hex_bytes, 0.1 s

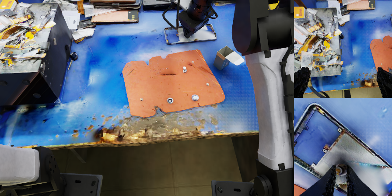R 122 528 583, -13 98 15, 74 -1 68, 17. L -256 227 373, 4 87 49, 100 -1 -5, 94. Camera 545, -3 85 53, 100 3 0

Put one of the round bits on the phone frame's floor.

800800800800800800DC1800800800800800800000
